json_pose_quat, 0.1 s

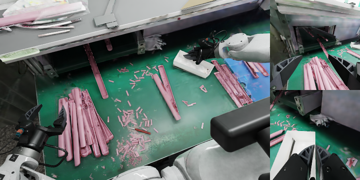R 516 -261 45, 54 56 -63, 70 -72 -4, 3. L 360 409 215, 88 -39 -29, -40 -92 2, 90. Camera 49 200 796, 43 -15 -89, -33 -94 0
{"right": {"position": [0.516, -0.261, 0.045], "rotation": [0.178, -0.840, -0.332, -0.392], "gripper": 0.003}, "left": {"position": [0.360, 0.409, 0.215], "rotation": [0.127, 0.788, -0.159, 0.581], "gripper": 0.090}}

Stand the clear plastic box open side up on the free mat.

{"right": {"position": [0.517, -0.261, 0.031], "rotation": [0.177, -0.840, -0.332, -0.391], "gripper": 0.000}}
